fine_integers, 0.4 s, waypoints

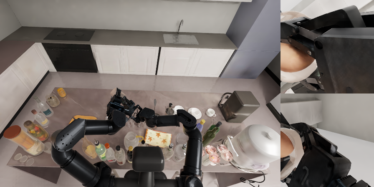R 521 189 495, 48 74 47, -27 -39 88, 46. L 538 215 517, 98 14 -15, -21 53 -82, 66. Camera -115 47 1241, 67 -1 -74, 2 -100 3
52122,18943,49474,3900,13408,22354,4635,53842,21495,51720,-9427,14929,-6186,6637

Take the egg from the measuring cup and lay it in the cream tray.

51782,18598,49335,3797,13962,22184,4420,53841,21362,51883,-9400,14919,-6229,2567
